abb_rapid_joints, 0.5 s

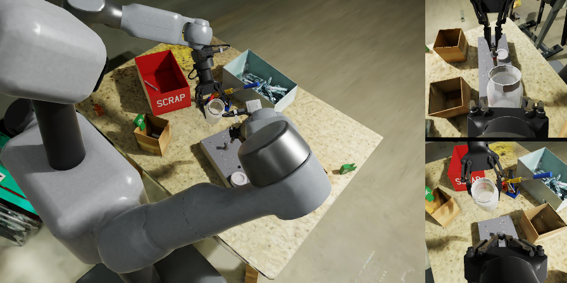R joints 84 58 -131 112 112 -10 -20, 483 -51 220, 27 55 -79, 89 -46 -2, 15. L joints 124 61 -77 -77 -60 -3 65, 507 75 202, -17 -49 -86, -92 38 -3, 69. Camera -48 -480 1045, 43 44 -79, 71 -70 0
T_ROB_R: MoveAbsJ [83.6,58.5,-130.7,111.9,112.0,-10.2,-19.8], vmax, fine, tool0;
T_ROB_R: g_MoveTo 15.3;
T_ROB_L: MoveAbsJ [123.9,60.6,-76.9,-76.7,-59.8,-3.1,65.1], vmax, fine, tool0;
T_ROB_L: g_MoveTo 69.5;

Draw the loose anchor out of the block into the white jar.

T_ROB_R: MoveAbsJ [94.7,48.0,-124.8,113.7,111.6,-9.1,-26.5], vmax, fine, tool0;
T_ROB_R: g_MoveTo 0.0;
T_ROB_L: g_MoveTo 28.8;
